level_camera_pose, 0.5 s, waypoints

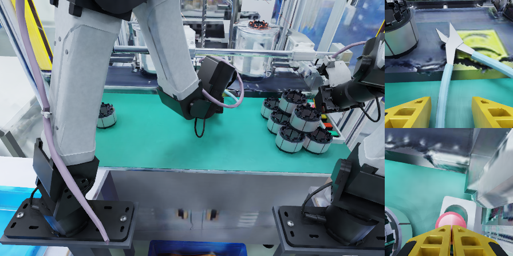R 362 362 541, -4 73 68, 99 -7 14, 0. L 42 370 583, 6 44 90, 100 -1 -7, 35. Camera 376, 1 64 77, 100 -2 0
R591590385496573568599493514000 L510593396506544590600499493035

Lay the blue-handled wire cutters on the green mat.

R590591385495574567599493514000 L509595397505546588600504492036
